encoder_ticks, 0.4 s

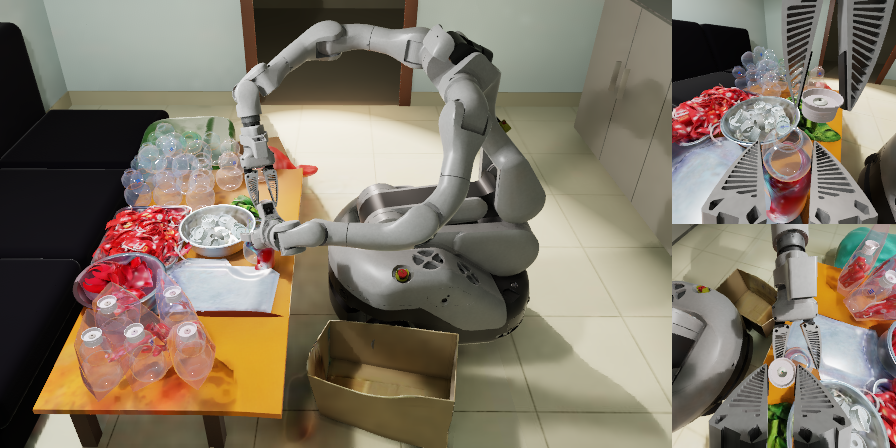R joints 47 -25 -110 -73 44 -23 63, 542 26 500, -11 38 -92, 97 24 -2, 47. L joints 30 38 26 -83 -17 16 -57, 575 52 411, 30 -81 -51, -94 -35 0, 85. Camera 482 1571 1470, -8 -82 -56, -99 10 0
2585,1766,800,1212,2553,1789,2764,47,2385,2478,2343,1100,1859,2226,1396,85

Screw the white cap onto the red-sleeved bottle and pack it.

2539,1924,815,1465,2529,1850,2843,41,2385,2479,2343,1098,1855,2229,1396,45
